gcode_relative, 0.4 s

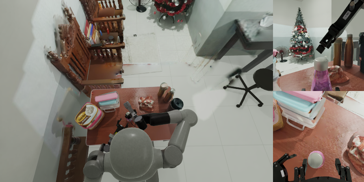R 343 23 236, 51 33 -80, 54 -84 -1, 66. L 287 86 138, 83 -55 0, -55 -83 0, 69. Camera 75 -38 1291, 41 -1 -91, -6 -100 -2

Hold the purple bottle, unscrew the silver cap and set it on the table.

T1 G91 G1 X-3.1 Y2.8 Z-0.8 A0.0 B-0.1 C0.0 S64.3
T2 G91 G1 X-0.4 Y-4.7 Z-2.4
